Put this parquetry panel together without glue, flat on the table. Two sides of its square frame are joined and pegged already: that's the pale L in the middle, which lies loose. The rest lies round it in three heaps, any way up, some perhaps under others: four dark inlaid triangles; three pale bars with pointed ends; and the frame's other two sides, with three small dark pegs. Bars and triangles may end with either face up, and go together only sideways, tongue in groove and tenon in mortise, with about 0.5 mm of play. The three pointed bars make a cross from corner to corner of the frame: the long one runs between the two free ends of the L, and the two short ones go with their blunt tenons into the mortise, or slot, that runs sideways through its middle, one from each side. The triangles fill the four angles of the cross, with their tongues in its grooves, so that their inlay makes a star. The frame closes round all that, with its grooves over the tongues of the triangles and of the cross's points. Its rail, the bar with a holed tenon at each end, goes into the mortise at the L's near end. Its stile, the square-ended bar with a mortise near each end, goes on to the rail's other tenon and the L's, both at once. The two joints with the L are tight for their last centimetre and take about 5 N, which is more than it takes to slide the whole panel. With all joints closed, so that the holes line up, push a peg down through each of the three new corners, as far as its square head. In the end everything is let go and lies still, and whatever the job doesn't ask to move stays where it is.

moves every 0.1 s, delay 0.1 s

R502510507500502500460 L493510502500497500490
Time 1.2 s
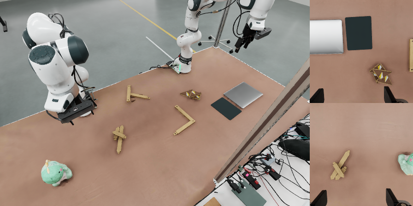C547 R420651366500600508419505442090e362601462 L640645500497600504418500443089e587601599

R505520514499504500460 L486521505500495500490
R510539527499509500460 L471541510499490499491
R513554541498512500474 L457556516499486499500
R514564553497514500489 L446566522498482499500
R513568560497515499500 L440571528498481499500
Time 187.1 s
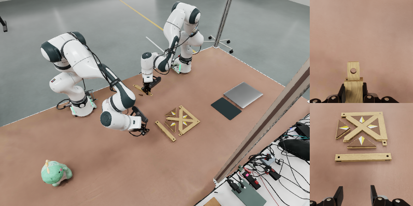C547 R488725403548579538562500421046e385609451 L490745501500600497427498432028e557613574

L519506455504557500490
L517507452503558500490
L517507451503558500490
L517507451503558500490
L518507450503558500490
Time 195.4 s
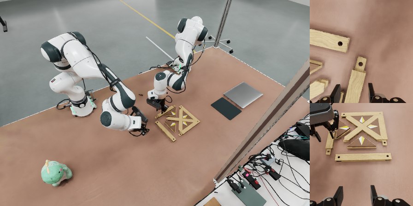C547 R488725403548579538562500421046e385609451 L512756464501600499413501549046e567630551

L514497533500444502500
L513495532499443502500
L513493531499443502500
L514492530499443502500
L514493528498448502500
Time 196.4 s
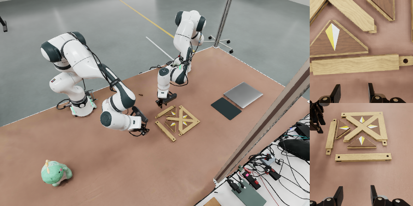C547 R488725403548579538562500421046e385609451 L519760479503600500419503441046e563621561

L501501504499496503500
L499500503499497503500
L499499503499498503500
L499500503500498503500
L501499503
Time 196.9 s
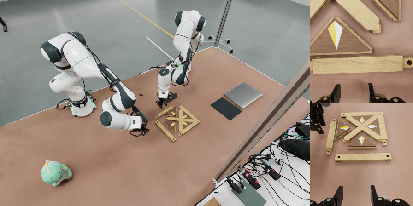C547 R488725403548579538562500421046e385609451 L518760479502600500421501439046e563621561

L502498503
L502497502
L501496502
L501496502
L500497501
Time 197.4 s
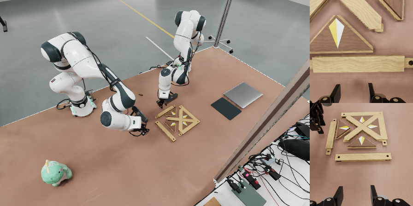C547 R488725403548579538562500421046e385609451 L519760480500600500421500438046e563620561

L500498501
hold
hold
hold
hold
L501510500500500500534
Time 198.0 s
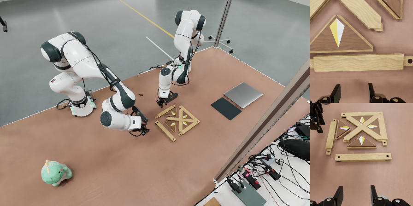C547 R488725403548579538562500421046e385609451 L519760480500600500421500439046e563620562

L501517500500500501534
L500520499500500501533
L499523498499500501521
L497523496499500501507
L497522496
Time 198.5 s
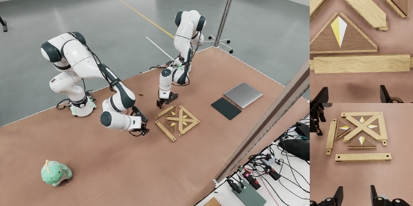C547 R488725403548579538562500421046e385609451 L520764481500600500421500439080e563621560

L497520495
L497515495
L497514495
L497513494
L497515494
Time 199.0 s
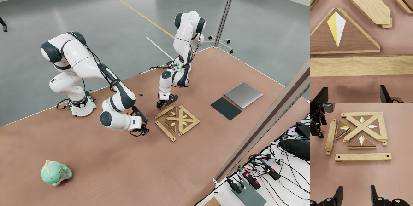C547 R488725403548579538562500421046e385609451 L520768482499600500421500439080e563623559

L497514494
L497512494
L497510493
L497508493
L498506493
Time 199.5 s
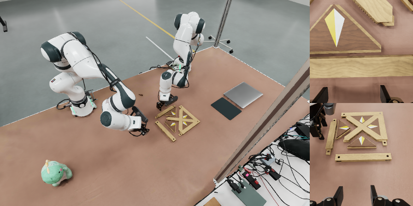C547 R488725403548579538562500421046e385609451 L519770482499600500421499439080e562624557

L499505494
L500503495
L500501497
hold
hold
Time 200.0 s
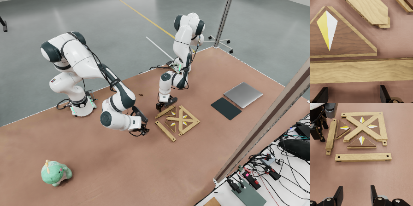C547 R488725403548579538562500421046e385609451 L519772480499600499420499439080e562626556

hold
L501499501
L501499501
L501499502
L501499502
L501499502
L501499502
L501499502
L501499502
L501499502
L501499502
L501499502
L501499502
L501499501
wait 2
L501498501
L502498500
L503498500
L504499499
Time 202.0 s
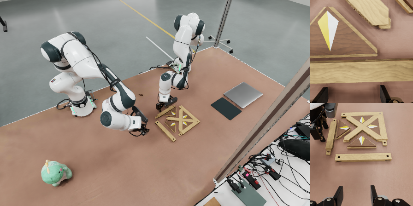C547 R488725403548579538562500421046e385609451 L519771480499600499421499439080e562626556

L506500499
L507500498
L509500497
L510500496
L512500495
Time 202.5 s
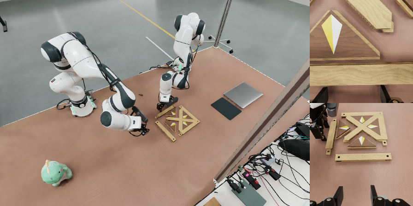C547 R488725403548579538562500421046e385609451 L521771479500600499422499438080e563625556

L515500495
L517500494
L518500494501503500500
L519500493501503500500
L519500493501503500500
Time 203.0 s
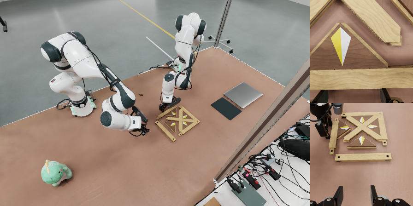C547 R488725403548579538562500421046e385609451 L526771477500600499422499437080e565625556

L518500493
L516500494
L513500494
L511500495
L510500495
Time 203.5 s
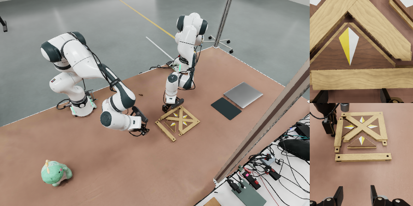C547 R488725403548579538562500421046e385609451 L532771476500600499422500438080e567625555

L509500496
L508500496
L507500496
L506500496
L505499497
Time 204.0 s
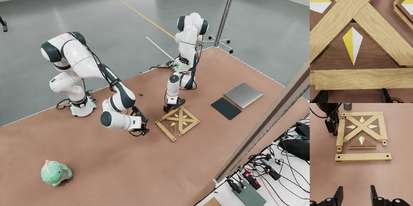C547 R488725403548579538562500421046e385609451 L534771475500600499422500438080e568625555

L504499497
L503500497
L503500497
L503500498
L502500498
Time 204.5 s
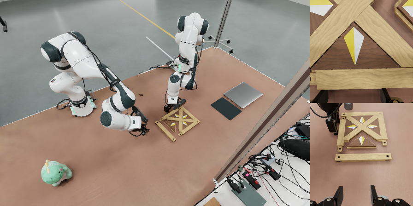C547 R488725403548579538562500421046e385609451 L535771475500600500421500439080e568625555

L500500498
L499500498
L498500498
L498500498
L498500498
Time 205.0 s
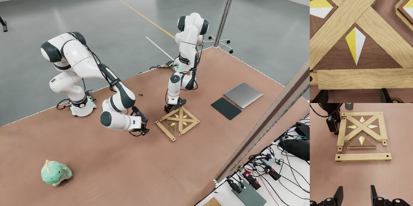C547 R488725403548579538562500421046e385609451 L536771475501600500420500440080e568625555

L498501498
L498501499
L498501499
L499502500
L499502500
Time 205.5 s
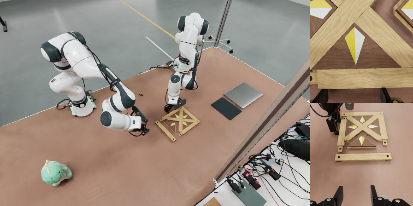C547 R488725403548579538562500421046e385609451 L535771474500600500420500439080e568625555

L499502500
L499502500
L499502500
L499502500
L499502500
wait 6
R509509505498500503534 L495495506
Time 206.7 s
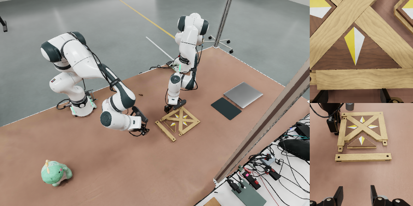C547 R488725403548579538562500421046e385609451 L535771474500600500421500439080e568625555

R518517510496500506534 L491491512
R535535520491500512533 L491471512
R551552527486500517521 L493452512
R565565532483500520509 L508435509498508499500
R572572533482500521500 L521426508497517497500
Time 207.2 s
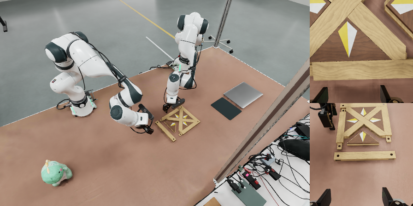C547 R496733411537588530562501422080e393612453 L532764474499600500419499441080e569622558

R566573525485501518500 L541442507495532497500
R557572515487501515500 L555464506494543496500
R537561499490501509500 L564485505493550497500
R523549489493501505500 L566497503491554497500
R512530485495501502500 L563501501490554498500
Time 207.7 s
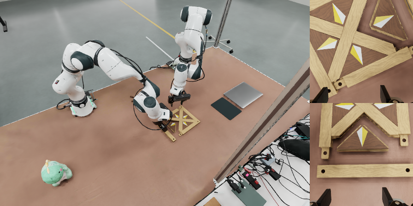C547 R514756422520596518562502422080e411625456 L549750471498600492400497491080e576614567

R507515487497501501500 L544499504493539498500
R506505490 L539496504493537499500
R506502494 L524493504494527499500
R505504496 L527492502494532501500
R504505497 L522493504495526501500
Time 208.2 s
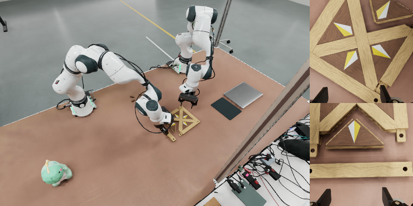C547 R515759420520597517562501421080e415628455 L565751469492599486408498539080e585613569

R503506498 L530494503495531502500
R503506498 L525495503495525501500
R503505499 L528504501495528502500
R503504499 L529513500495531503500
R502502500 L520522500497524503500
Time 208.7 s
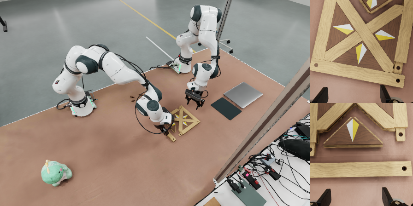C547 R515760419519597516561501421080e415629455 L576750468485598485430500571080e593614569

L511527499498514503500
L500520497498506502500
R500498501 L494511496498503501500
R500498502 L494503496
R500498502 L497498497
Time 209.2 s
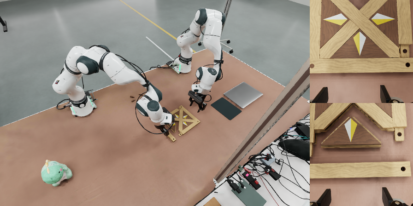C547 R516760419519597515561500421080e416630455 L579758468480597486438498579080e599618566

R499499501 L499496498
L500498499
L501499501
L502500502
L502500502
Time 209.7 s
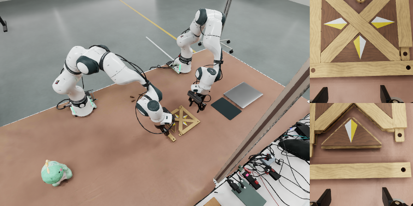C547 R516760419519597515561500421080e416630455 L578757467480597485440500580080e600618566

L502500503
L502500503
L501500503
L501500503
L500500502
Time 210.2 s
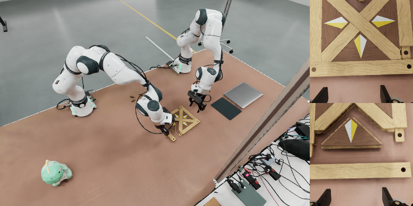C547 R516760419519597515561500421080e416630455 L579757467481597485439500579080e600618566

L499499502
hold
hold
hold
hold
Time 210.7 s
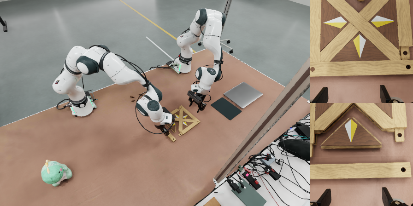C547 R516760419519597515561500421080e416630455 L579757468481597485439500579080e600618566

hold
hold
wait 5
R501509500 L501512500
R502516500 L501520500
R502519500 L501524499
